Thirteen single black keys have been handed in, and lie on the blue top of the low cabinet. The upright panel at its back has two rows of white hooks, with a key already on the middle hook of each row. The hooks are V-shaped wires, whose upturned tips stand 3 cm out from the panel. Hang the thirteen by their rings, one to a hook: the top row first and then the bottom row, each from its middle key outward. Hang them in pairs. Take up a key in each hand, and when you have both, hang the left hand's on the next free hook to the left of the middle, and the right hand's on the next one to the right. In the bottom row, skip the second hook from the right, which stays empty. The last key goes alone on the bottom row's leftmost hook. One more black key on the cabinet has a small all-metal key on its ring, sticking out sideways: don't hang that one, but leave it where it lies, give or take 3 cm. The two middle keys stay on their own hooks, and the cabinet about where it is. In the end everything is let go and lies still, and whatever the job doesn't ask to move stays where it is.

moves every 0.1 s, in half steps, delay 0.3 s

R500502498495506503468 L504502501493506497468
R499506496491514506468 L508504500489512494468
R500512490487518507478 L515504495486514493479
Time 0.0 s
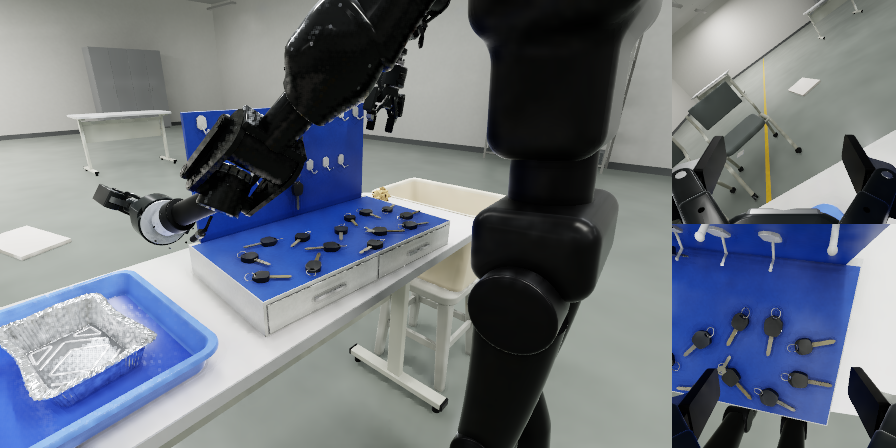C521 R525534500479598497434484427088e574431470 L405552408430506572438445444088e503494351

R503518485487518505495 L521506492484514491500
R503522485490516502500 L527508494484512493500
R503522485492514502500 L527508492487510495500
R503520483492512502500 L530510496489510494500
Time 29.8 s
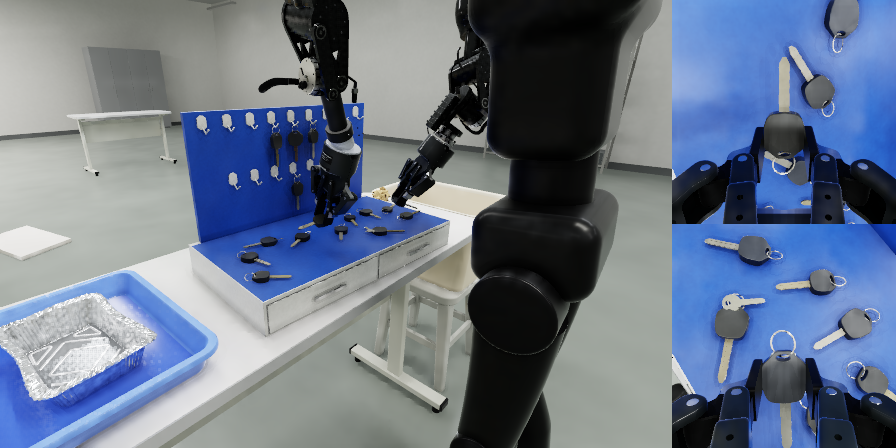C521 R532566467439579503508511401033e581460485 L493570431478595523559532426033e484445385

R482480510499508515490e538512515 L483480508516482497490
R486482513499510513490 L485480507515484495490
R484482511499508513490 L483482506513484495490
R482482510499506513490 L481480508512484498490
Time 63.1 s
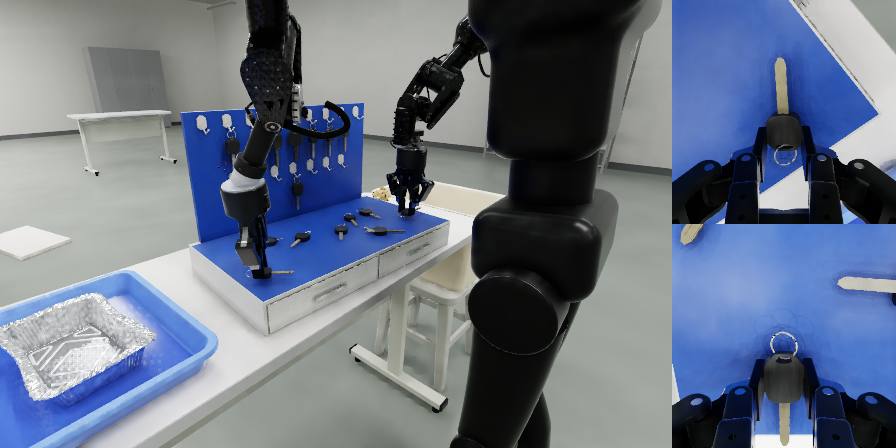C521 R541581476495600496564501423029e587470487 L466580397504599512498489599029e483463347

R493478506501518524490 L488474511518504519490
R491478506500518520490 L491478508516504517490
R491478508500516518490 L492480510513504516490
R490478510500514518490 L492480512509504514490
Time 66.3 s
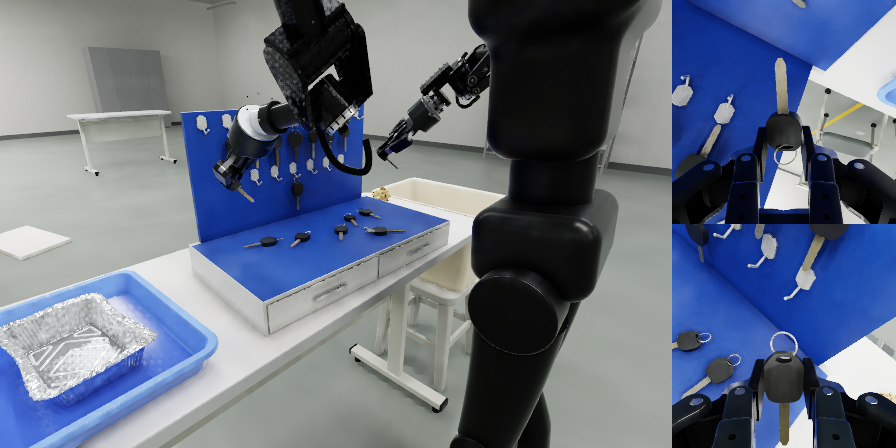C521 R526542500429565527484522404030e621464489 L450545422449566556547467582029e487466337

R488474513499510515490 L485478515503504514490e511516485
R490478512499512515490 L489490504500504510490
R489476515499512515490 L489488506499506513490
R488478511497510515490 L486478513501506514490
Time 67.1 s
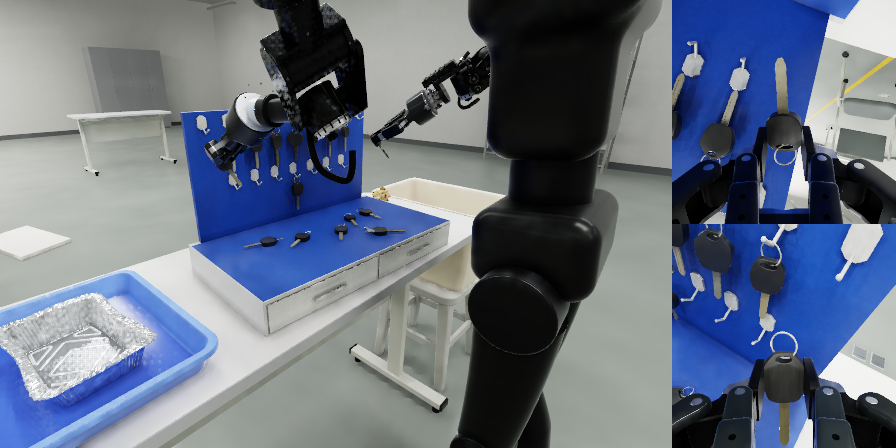C521 R523532507422551537466515407030e623465488 L445534428442553562560475576029e488468336

R487478509498512521490 L486478511502508518490
R489478506497512523490 L486478513502510520490e513518491
R489478506497514525490 L484476511501510524490e516524489
R491482506499514527490 L492494502499510523490
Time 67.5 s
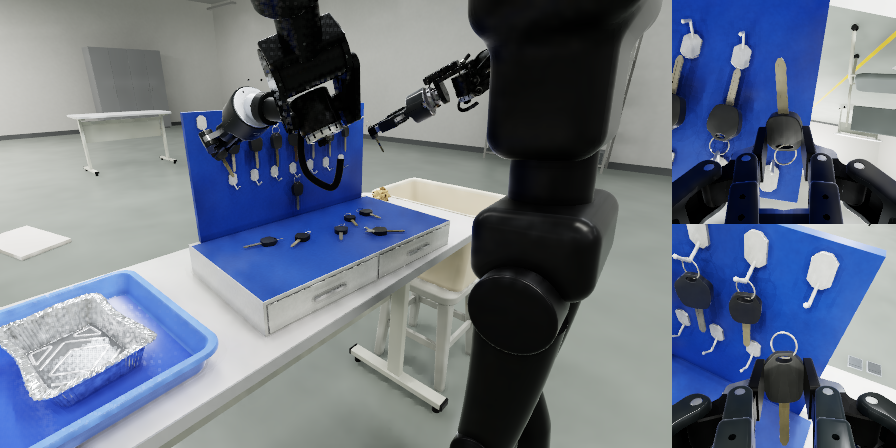C521 R522527510420541544455508411030e623468488 L443531430440546565566483573029e489471335

R493486504499512527490 L494494501501512522490
R496496501499506515490 L494494501501508514490
L496502499e509510494
Le507508494
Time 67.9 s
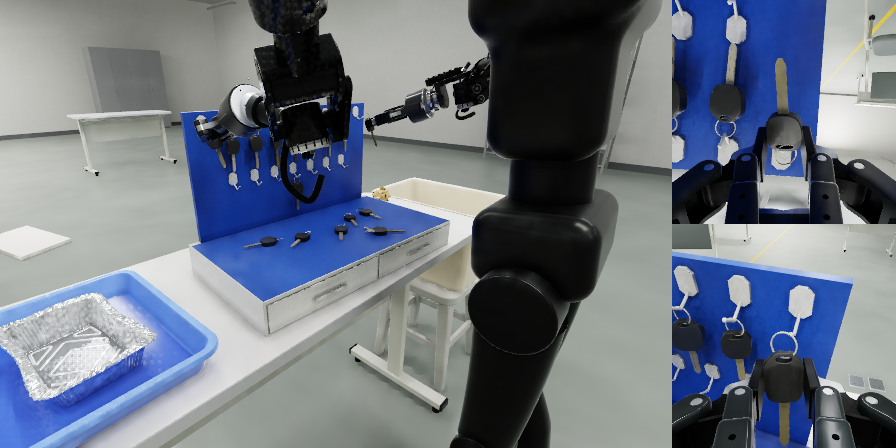C521 R521522512418525552446498416030e622471488 L441527432439534571574494567029e491474335

L501506496
L502504498
hold
hold
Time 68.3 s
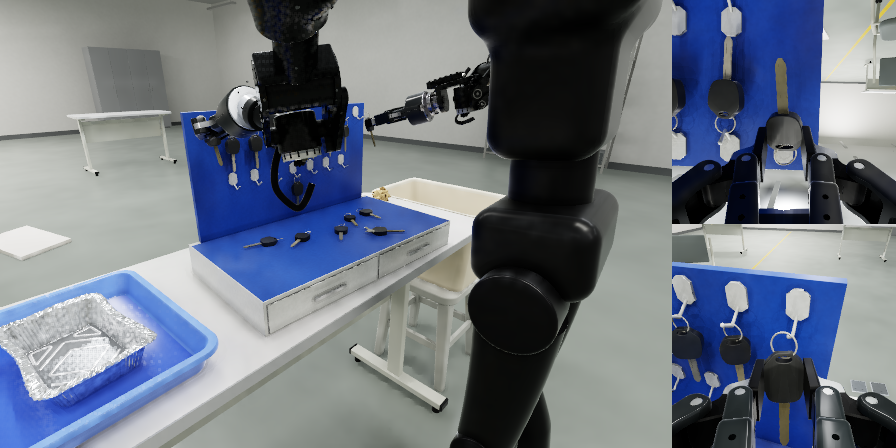C521 R521522511418525552446497416030e621473488 L441527432439533572575496566029e492475334

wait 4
R496500503 L496500503
R495502507 L495502505
R492504510 L492504512
R490504512 L493504516e513520501
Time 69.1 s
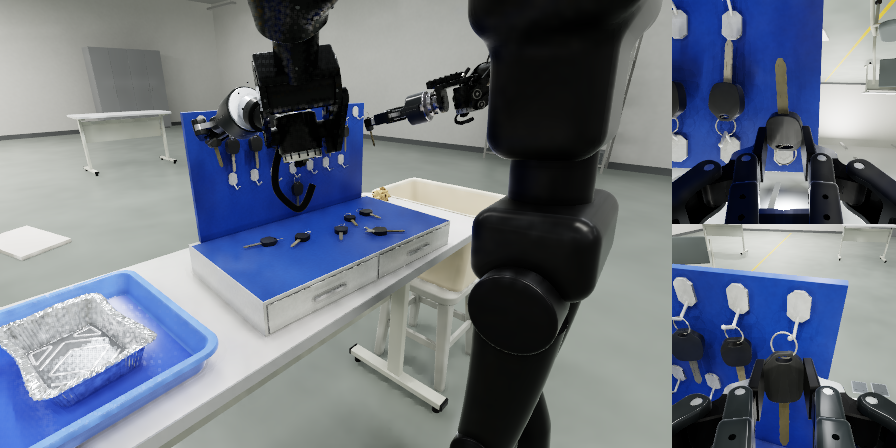C521 R521522512418524552446497416030e621473488 L440527432439533572575496566029e492475334

R488504513e504518497 L491504516e515524501
R488504513e505520495 L496512511
R492510510 L494512511
R493512507 L494512511
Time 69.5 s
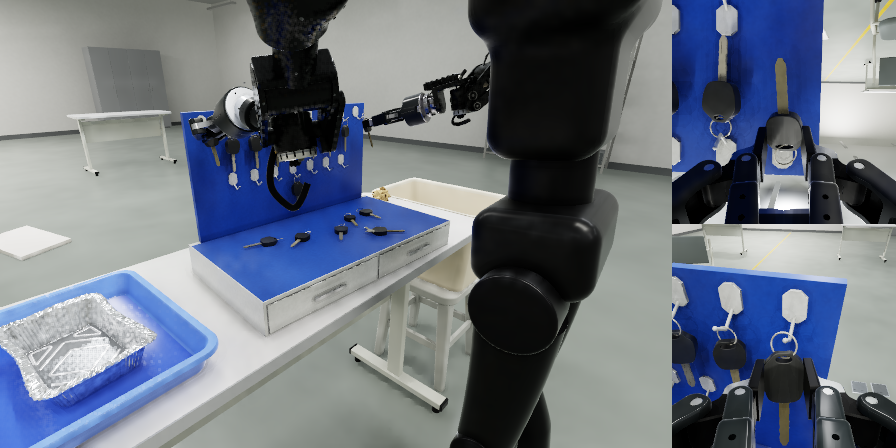C521 R519523514418524552446497416030e620475488 L438527435439533572575496566029e493477335

R493514506 L494512511
R495514505 L496512511e511520506
R496510503 L498506509500500500514e515520501
R498508502e507516494 L502514502500498498509
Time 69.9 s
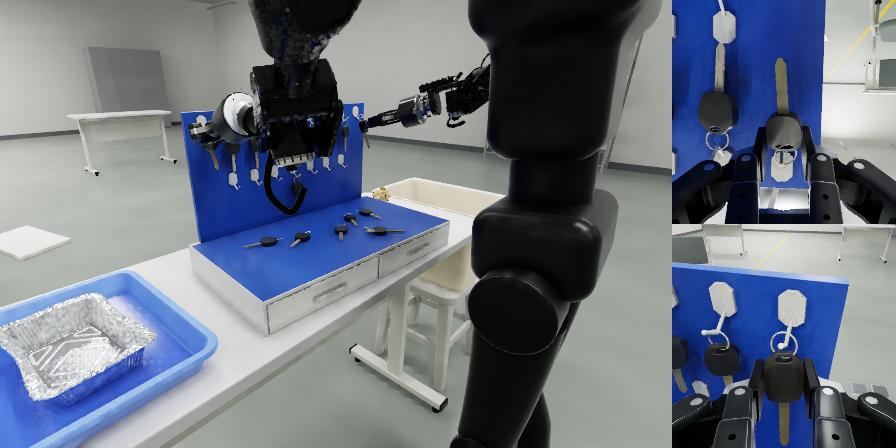C521 R517525516418524552446497416030e620477488 L437530436439534571575496566029e494480337

R498504500498500498514e507514494 L504510501500500498506
R500504500498500498509 L502504502
R500500498500500500506
hold
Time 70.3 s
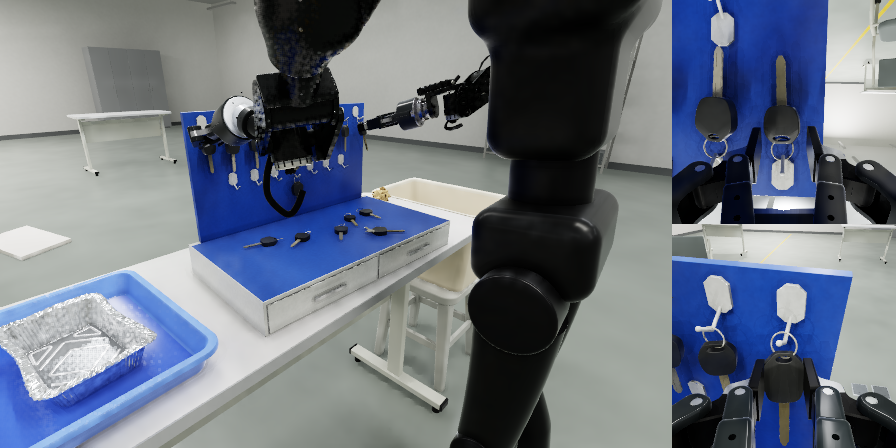C521 R517526517418525552445497416031e620479487 L436531437438533571575496566038e496483337

hold
hold
R505498495 L503498495
R511496494 L508496490
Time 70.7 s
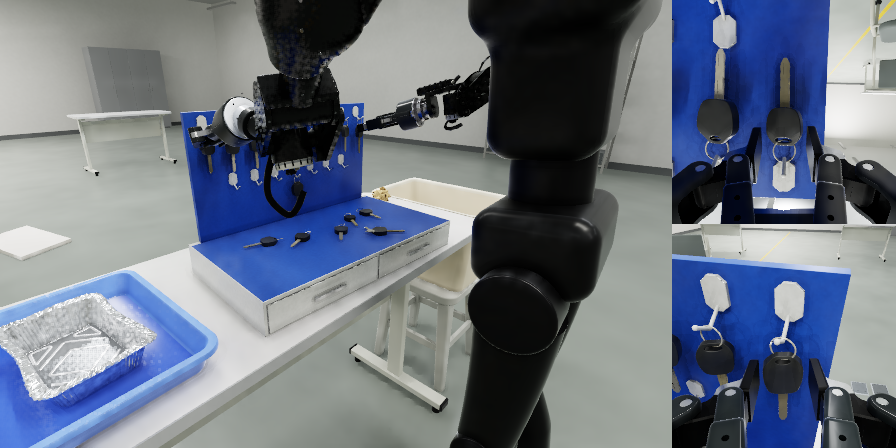C521 R517526517418524552445497416038e620480487 L437531437439533571575496566038e496483337

R521494492 L515494483
R524494489 L518494478
R522500487491496494500 L516500480495498487500
R520504490479492486500 L515504485492496471500e499472465
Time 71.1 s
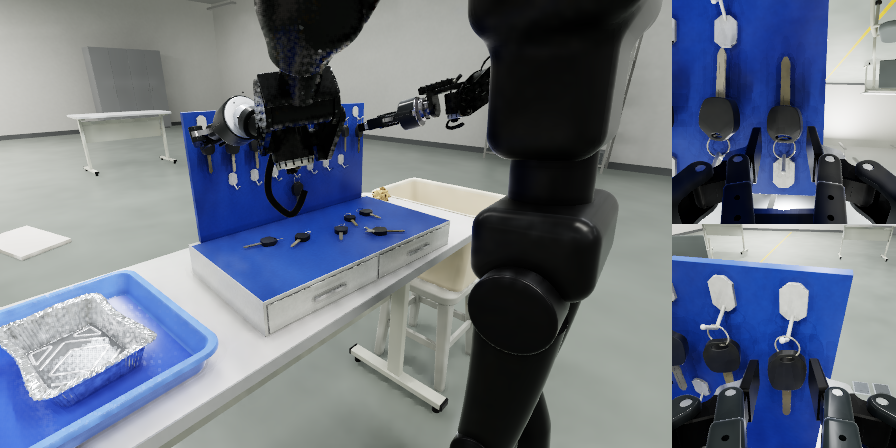C521 R518525515418524552446497416038e622478487 L438530436439533572575496566038e496481335

R515504493476492484500 L512504489491494467500e498472472
R509504494478492484500 L514516489491494465500
R507514493480492484518 L513522493491492467500
R503514495483496485518 L508518498494490471500
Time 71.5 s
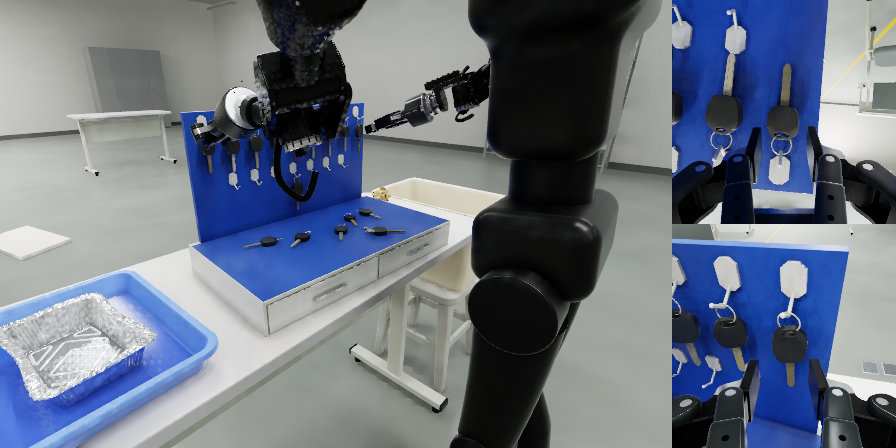C521 R522528512419538544449490415038e626474487 L440531433443546568571486569038e496477331

R503520495487498486512 L511520502494492473519
R499518494489498488500 L509520504495492476519
R498522492489498488500 L509520504496490478512
R496520491489498488500 L511522506496490478500
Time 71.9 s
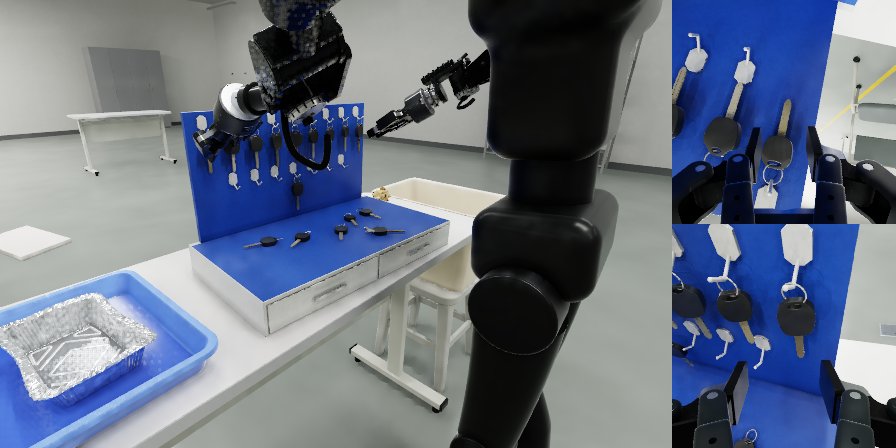C521 R523533510422552535451484414055e626470487 L443536431452563561562475574044e494475330

R496522491490500490500 L514524507496492480500
R494520491492500489500 L512524508496492482500
R496524491492500489500 L511524506496490482500
R496522491492500491500 L509524506497488484500
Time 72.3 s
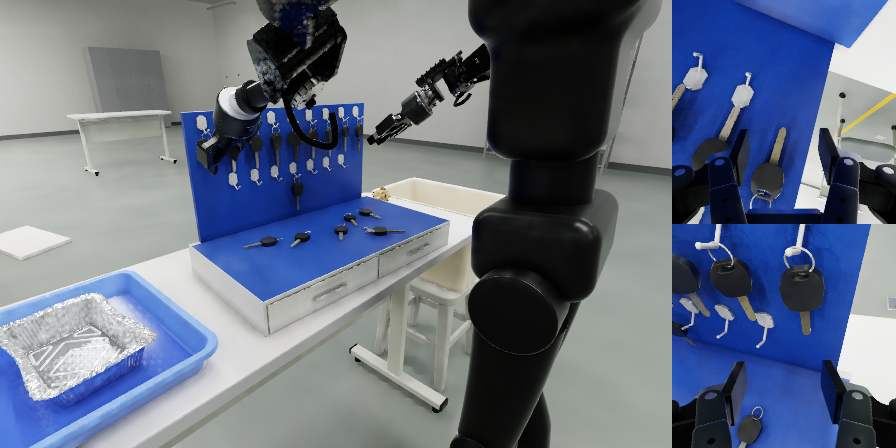C521 R522538508427562529450481416055e624470488 L444541432458572555552469580056e494475332

R496524491494500489500 L512524508497488484500
R496524491494502489500 L514526507497490484500
R496524491494502489500 L512524510497490484500
R498524490494502489500 L512526508495488485500e488500529
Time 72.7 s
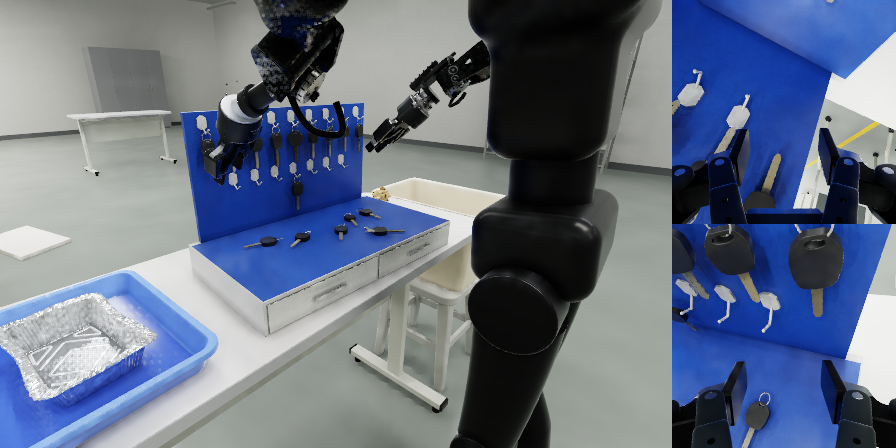C521 R521544506432569525448480417055e620472488 L446546432463578550541465585056e493477336

R496524491494502489500 L514524509495488487500e486496531
R496524489494502489500 L508516511498488488500
R496524489494502491500 L510518510497488486500
R496524489496502491500 L514524507495488487500
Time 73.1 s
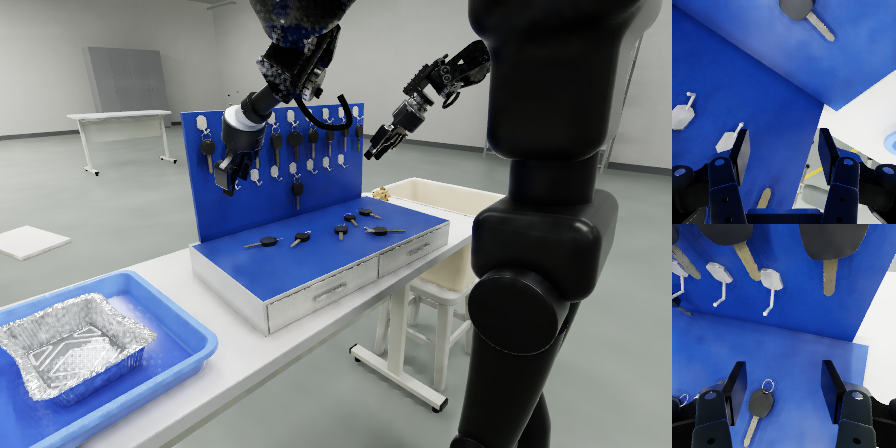C521 R521549504438575522446479419055e616474489 L449552433468584544529465589056e492479341

R498524490496504489500 L514522507496488489500
R496524489494504489500 L506514511498486490500
R496524489496502489500 L504514511498486490500
R496524489496502489500 L509516513496486489500
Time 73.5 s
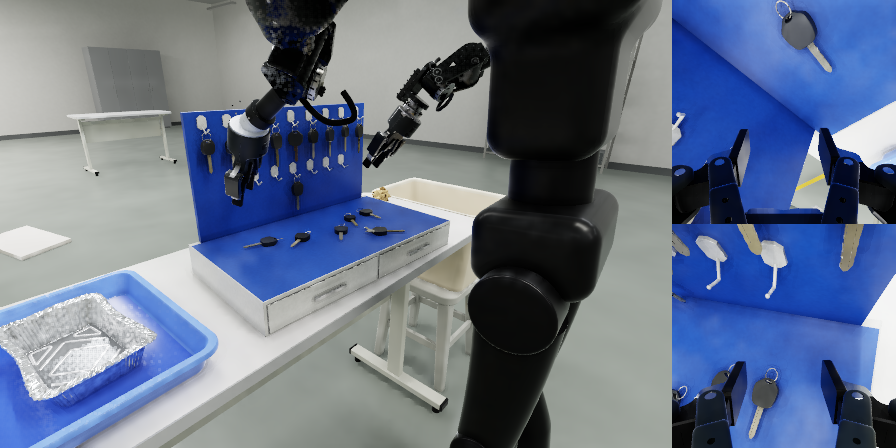C521 R520554501444580520442480421055e612476489 L452558433474589539517465592056e489478347

R496522489496504489500 L511518512496486489500e485480546
R496522489496506489500e464494501 L509512514498486490500
R495524487496504489500e461492500 L511514514498484490500
R494520491498504488500 L514522509496484489500
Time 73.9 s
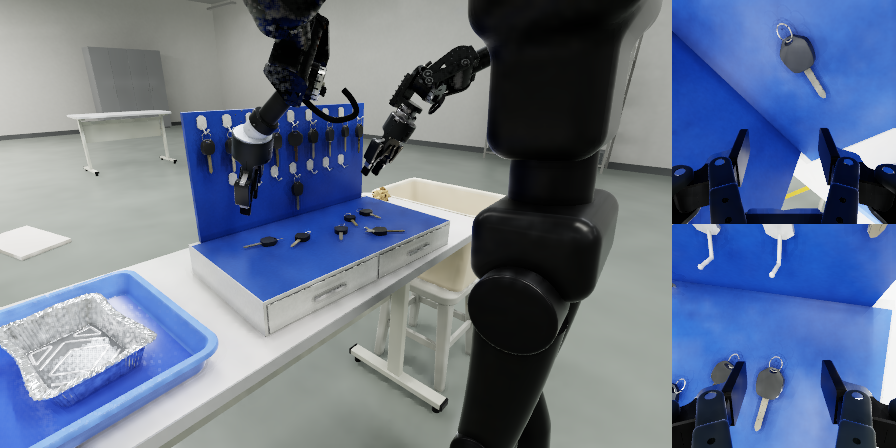C521 R519560499451585518439481423055e606478489 L454563434478592533504467594056e486474355

R497512496499504494500 L508510509497492495500
R497512495497502495500 L508508509497492495500e495486534
R499518494496504491500e469492498 L511514504496486491500e496486538
R496514493498504492500e465486499 L505506513499488494500
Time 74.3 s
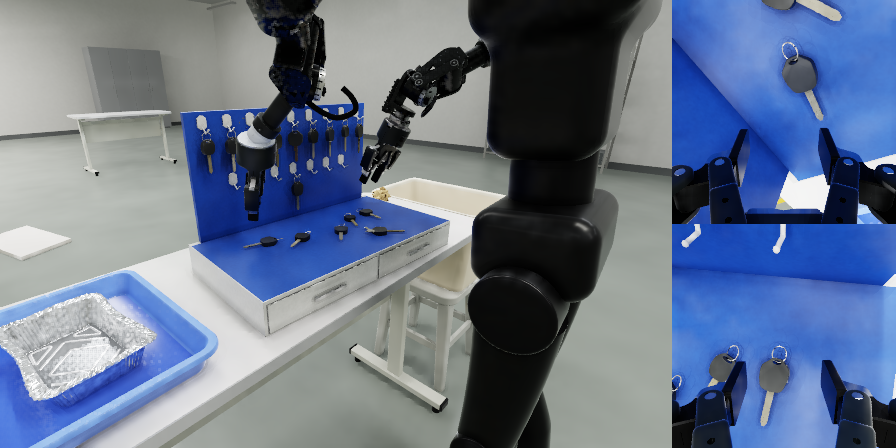C521 R518564496457589516435483426055e599478489 L456566436482594529492469595056e485473362

R493510497501504494500 L504506511497490495500
R497512496498504492500 L511514504494488493500
R497514495498504490500 L509512506496488493500
R498508498499504494500e471484496 L507508507497492496500
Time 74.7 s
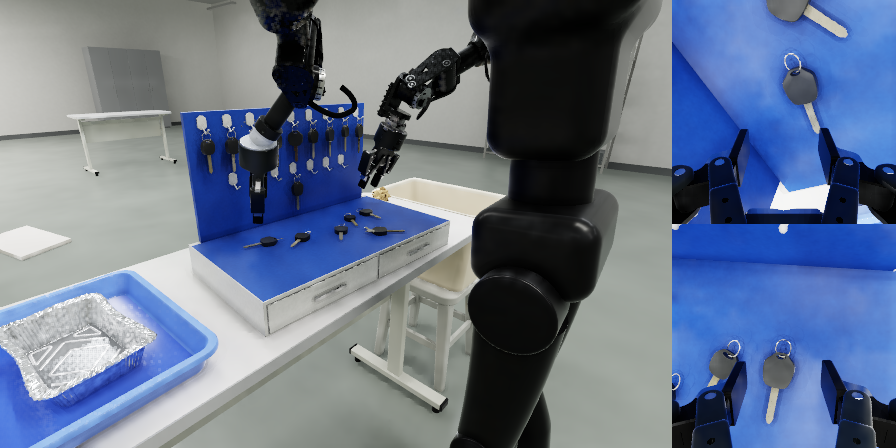C521 R518567494463591516432485428055e595477488 L458569436485596525482473594056e485472368

R497506496499504494500e471478496 L505506503497490496500e500484531
R498506502500504492500 L509508502497488495500e501484535
R496508499499504494500 L500502512497490496500
R498510498499502494500 L504504509497490496500
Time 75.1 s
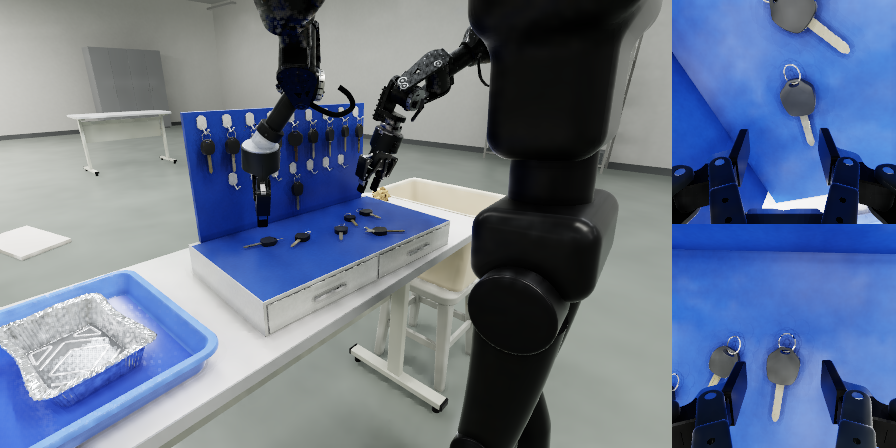C521 R518570493468594514429487431055e590477487 L460572435488597521473477593056e486471373

R500508498499502494500e470482492 L507508505497490495500
R500504498e472476493 L505504503e501484522
R497500507503502495500 L505502503500496498500e499480525
R498504502501504494500 L498496509500494500500
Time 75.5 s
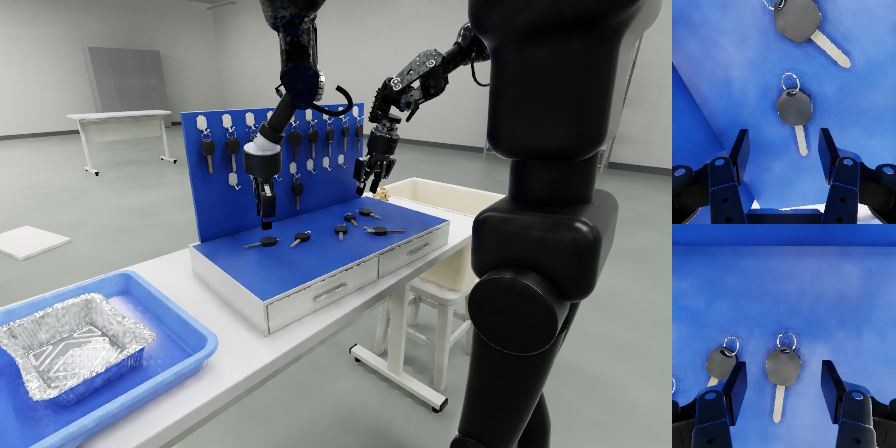C521 R518572491473595513427488433055e586475486 L460573436490598518465479591056e486470377

R498506498499504494500 L499500506498492498500
R498504500499504496500e474484491 L502504502497494496500
R498504500499504496500e471478490 L505502503497494496500e505486524
R499500504501502496500 L504502501498494498500e503482526
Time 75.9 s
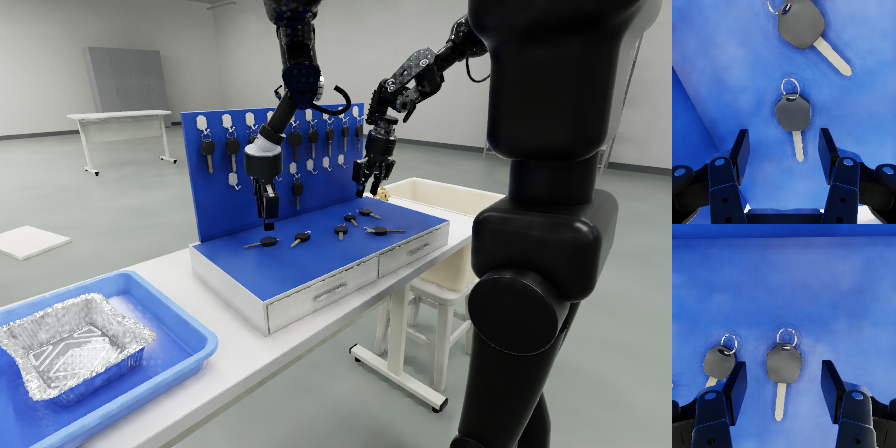C521 R518573491477596513425491434055e581473485 L461574436491598516460481590056e487468381

R498502502501502496500 L498496511500496500500
R498504502499502496500 L500500508500496498500
R498504500499502496500e475486489 L502504502498494498500
Re475482489 L504502501e506488519
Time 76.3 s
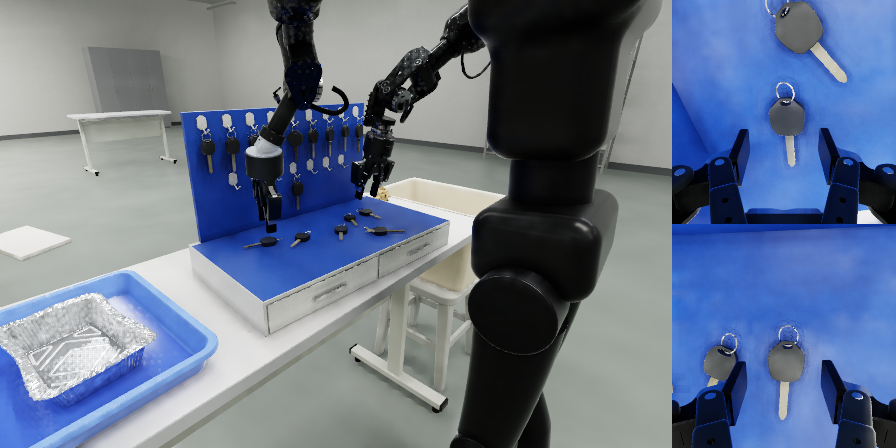C521 R518574491479597513423492437055e577471483 L461574437492599515456483588056e488466385

R497500505501502496500 L504504499497496496500e507486523
R499502504501506494500 L498496509500494498500
R500504502498506492500 L500498508498492498500
R500504498498506492500e472492483 L502502502497492496500
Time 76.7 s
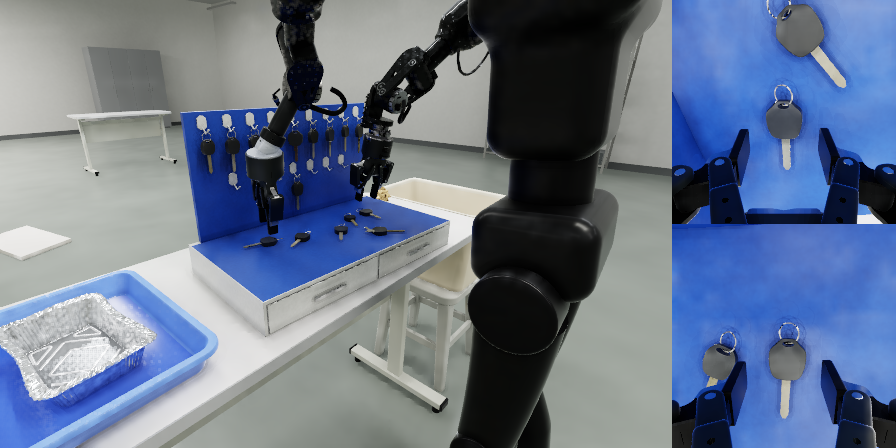C521 R518575491482598512422493438055e573470481 L462575436494599513452486586056e489466387

R498504500498506492500e469490480 L502504502497492496500
R497500505 L504504499498494498500e510494520
R497498507 L506504501e505490515
L500496508
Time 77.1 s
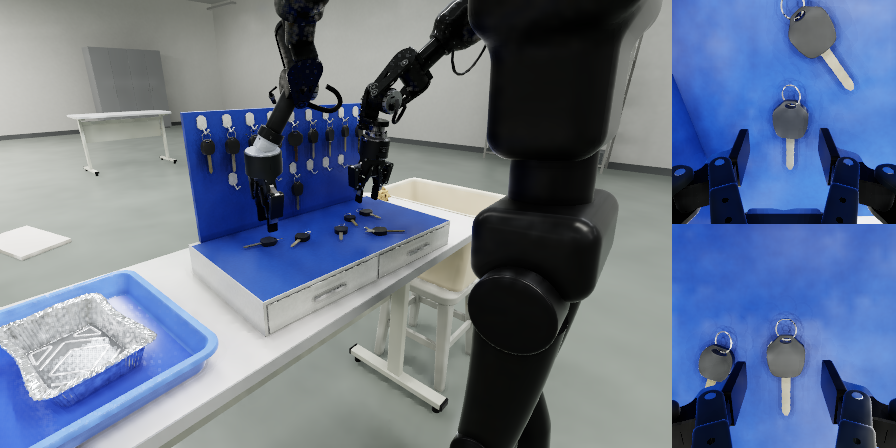C521 R518576490489599511419497442055e570470479 L461575437494599511446487583056e490465390

L501498504
hold
hold
R500508500 L502508502
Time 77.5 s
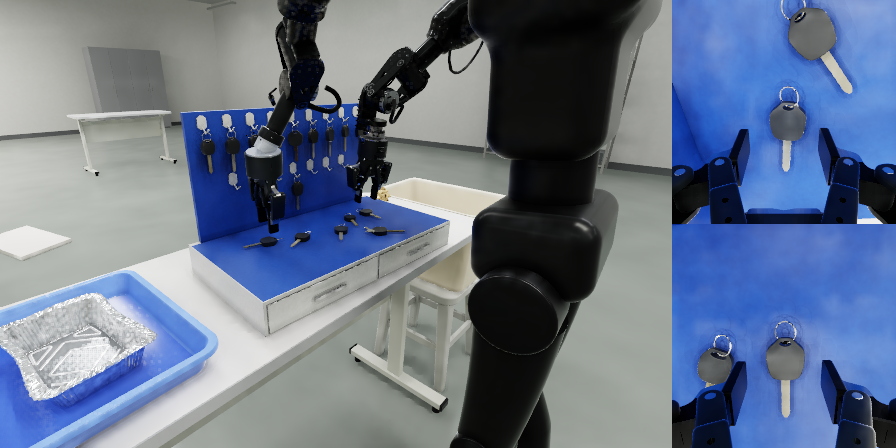C521 R518576491489599511419498442055e568470478 L462576437494599511445488583056e491465392

R500518500 L502518502
R502526500 L502526498
R504528501 L502530498
R504526499e485512487 L502528498
R504524499e485512485 L502524498
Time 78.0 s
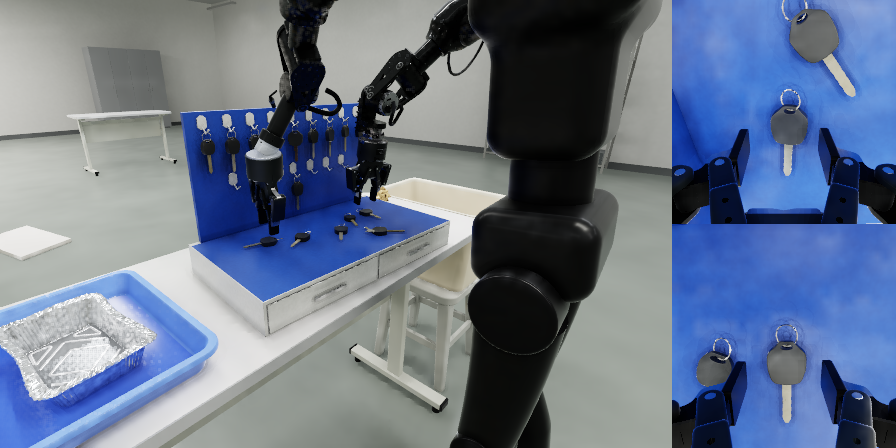C521 R518579491489599511419497442055e567471477 L462578437494599511446488583056e493467393

R500516502 L502518498
R500512502 L502514498
R502508500 L502508498e508498511
R502504502 L502504498e504494511
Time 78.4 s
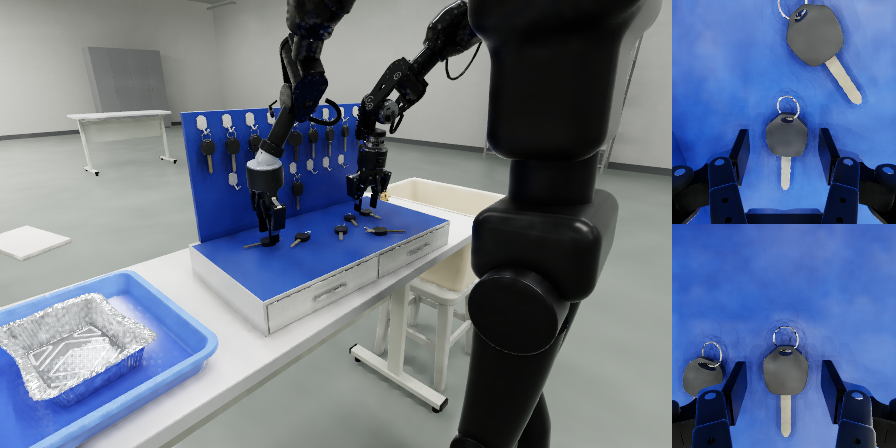C521 R518583491489599511419498442055e566473476 L462583437494599511446488583056e495471394

R500502502500500500463 L497496505500500500463
R500502500500502500463 L499498504500500500463
R502502500500500498475 L498500500500500500475
R502502500500500498487 L500500498500500500487
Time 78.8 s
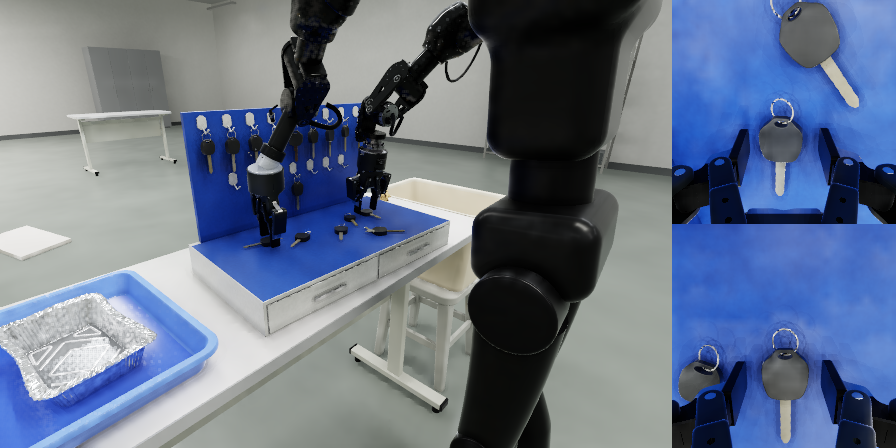C521 R518584491489599511419497442044e566474475 L462584437495599511445488583044e496471395

R502502500500500500487 L500500498500500500487
R502502500500500500487 L500500498500500500487
R502496500 L500494500
R502488500 L500488500
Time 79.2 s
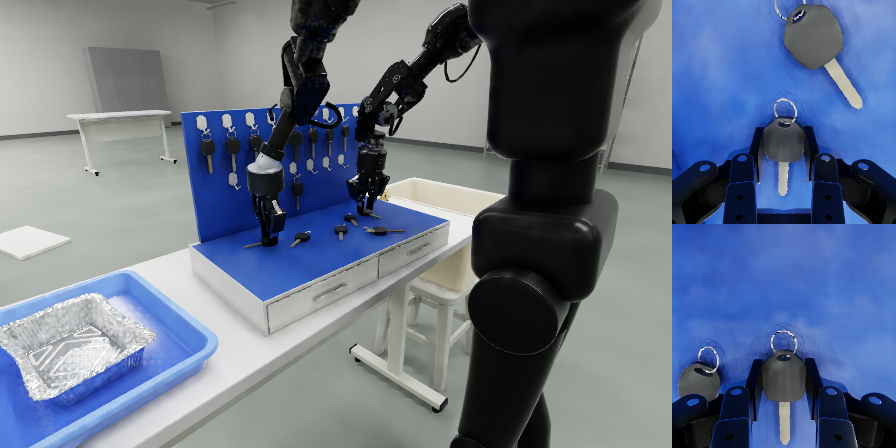C521 R518584491489599511419498442033e565474475 L462584437495599511446488583033e496471396

R502478500 L498478500
R499472504 L496472503
R494472501498498511490 L497472505511492502490
R491474498496494521490e522464520 L499476506519484502490
